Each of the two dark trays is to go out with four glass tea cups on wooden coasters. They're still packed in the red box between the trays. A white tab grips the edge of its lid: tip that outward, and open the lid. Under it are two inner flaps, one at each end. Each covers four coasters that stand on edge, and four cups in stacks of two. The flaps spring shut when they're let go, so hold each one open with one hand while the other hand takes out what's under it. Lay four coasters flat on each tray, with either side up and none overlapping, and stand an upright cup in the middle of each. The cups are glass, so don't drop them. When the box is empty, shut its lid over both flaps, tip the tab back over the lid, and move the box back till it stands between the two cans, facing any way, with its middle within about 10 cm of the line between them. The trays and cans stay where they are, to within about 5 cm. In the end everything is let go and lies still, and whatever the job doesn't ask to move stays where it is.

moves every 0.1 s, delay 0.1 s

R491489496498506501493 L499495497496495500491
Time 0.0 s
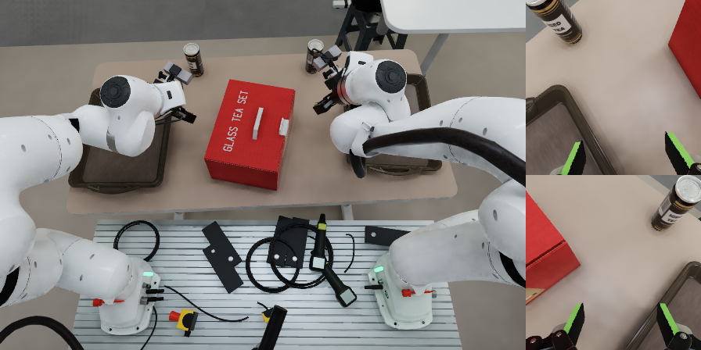C565 R544711412481585550578482561089e595606287 L430718406513589544587511452088e391606282

R482478492496512502493 L498489495492491500491
R475471488495514501487 L499482494490489501481
R476474488494515501492 L499482494489489501488
R484485493496511500494 L498490495492492501491
R481488493497510500493 L498488496492491501488
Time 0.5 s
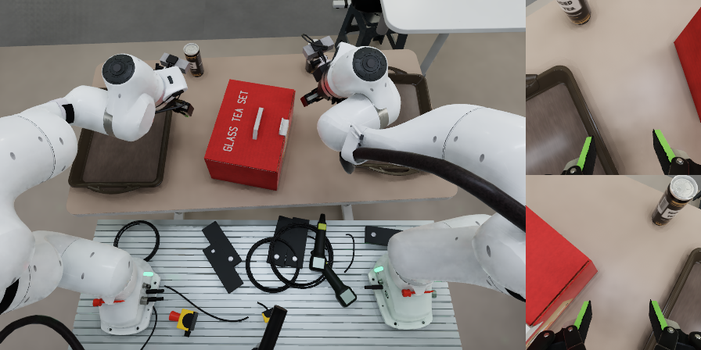C565 R534701407488588546589489545073e591607279 L429713404507594532594505466067e391606279

R478489490496513502493 L498487493490488501489
R470490486495514501488 L498481491487486501479
R471492487495514501494 L498480493487486501488
R472497489495514501489 L498483493487487501477
R470499489495513502494 L500484494487487501486
